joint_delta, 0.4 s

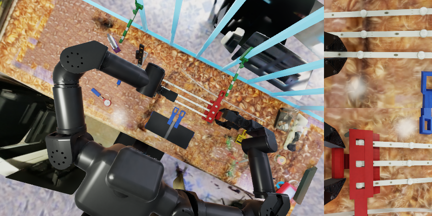R joints 88 -110 -67 -96 -25 10 58, 422 -308 15, -3 35 -94, 100 7 0, 56. L joints -109 30 -118 -117 87 67 -4, 349 116 31, 0 1 -100, -100 -8 0, 11. Camera 295 32 996, -1 -1 -100, 52 -86 0

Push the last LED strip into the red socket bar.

R500500500500500500500458 L502490505506508502505489
